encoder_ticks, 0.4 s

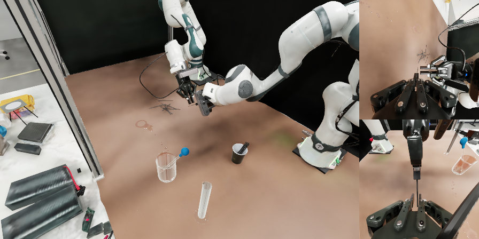R joints -25 29 71 -137 15 172 -69, 387 -53 169, 0 62 -79, 100 1 1, 17. L joints -25 12 -25 -128 -88 155 32, 387 14 193, 2 -77 -64, 0 -64 77, 2. Camera 924 659 789, -41 -64 -65, -84 54 0
1764,2379,2851,489,2222,4004,1260,17,1769,2184,1760,589,1041,3809,2407,2

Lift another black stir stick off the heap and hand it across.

1618,2314,2938,440,2193,3934,1187,16,1774,2073,1775,504,1189,3806,2257,0
